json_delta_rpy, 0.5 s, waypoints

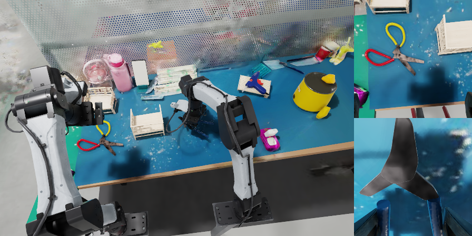R 381 -102 49, 1 -1 -100, 82 -58 1, 60. L 280 272 304, 48 -2 -87, -2 -100 1, 98. Camera -127 9 847, 56 -4 -83, -10 -99 -2

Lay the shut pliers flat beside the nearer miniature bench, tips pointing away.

{"right": {"position": {"x": -8.5, "y": 51.7, "z": -11.5}, "rotation": {"roll": -0.4, "pitch": 0.8, "yaw": -48.1}, "grip": 0.19}, "left": {"position": {"x": -0.1, "y": 0.0, "z": 0.0}}}
